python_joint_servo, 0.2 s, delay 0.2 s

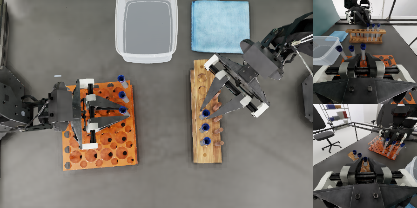R joints -23 6 57 -75 -65 28, -42 -103 122, -65 72 -26, 74 67 0, 15. L joints -17 8 66 -26 -57 9, -38 88 85, 9 -95 -31, -100 -9 -2, 12. Camera -137 -5 688, 19 2 -98, 0 -100 -3
right.servo_j([-0.408, 0.112, 0.987, -1.315, -1.140, 0.480])
right.gripper.move(0.015)
left.servo_j([-0.305, 0.133, 1.151, -0.446, -0.996, 0.161])
left.gripper.move(0.012)

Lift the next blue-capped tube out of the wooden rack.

right.servo_j([-0.397, 0.117, 0.980, -1.302, -1.138, 0.467])
right.gripper.move(0.000)
left.servo_j([-0.310, 0.166, 1.163, -0.435, -1.042, 0.140])
left.gripper.move(0.025)
